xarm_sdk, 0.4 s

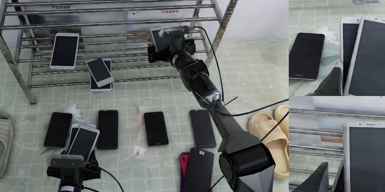R 603 -169 248, 89 13 -45, 16 -99 3, 100. L 296 119 130, 90 -12 -41, -13 -99 0, 77. Camera -2 5 903, 53 -11 -84, -10 -99 6
right.set_servo_cartesian([602.9, -168.7, 247.9, 176.5, -63.5, 12.5])
right.set_gripper_position(839)
left.set_servo_cartesian([295.8, 118.8, 130.4, -180.0, -65.9, -7.7])
left.set_gripper_position(646)

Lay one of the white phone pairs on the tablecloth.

right.set_servo_cartesian([602.3, -168.1, 242.4, 176.8, -63.6, 12.2])
right.set_gripper_position(850)
left.set_servo_cartesian([259.1, 108.1, 73.3, -176.4, -64.1, -8.0])
left.set_gripper_position(513)
